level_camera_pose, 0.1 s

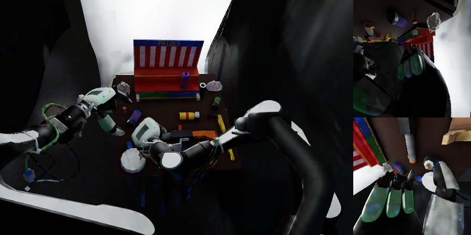R 27 735 355, -14 98 -11, 60 0 -80, 52, tips 45 110 70, 47 34 76, 21 76 6, 35 73 -11, 48 72 -25. L -90 687 437, 89 45 -7, 11 -7 99, 97, tips 27 -131 74, 27 -7 78, 20 -73 13, 36 -71 1, 49 -73 -16. Camera 800, 11 83 55, 99 -13 0
R507684339486598489560500420052t500500500i500500500m500500500r500500500l500500500 L477672359589545493511493599097t500500500i500500500m500500500r500500500l500500500

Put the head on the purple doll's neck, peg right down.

R506687339486598489562500421059t500499500i500501500
